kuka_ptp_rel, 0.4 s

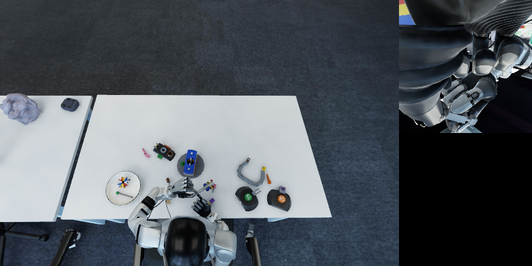R joints 30 1 3 -2 55 47 56, 177 -37 138, 49 -6 87, 61 74 -29, 24, tips -40 76 128, -38 112 129, -32 75 77, -47 78 73, -57 81 60. L joints -11 32 -37 10 42 -61 39, 186 -14 182, -34 -93 -13, 35 -25 90, 11, tips 15 83 128, 12 107 127, 14 81 76, 29 84 75, 42 84 66. Camera -6 -28 1121, 48 2 -88, 8 -100 2

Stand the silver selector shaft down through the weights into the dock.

R: PTP_REL {A1 1.50, A2 -2.88, A3 -2.96, A4 -12.30, A5 1.24, A6 4.70, A7 -10.85}
R: GRIP(27.7)
L: GRIP(0.0)
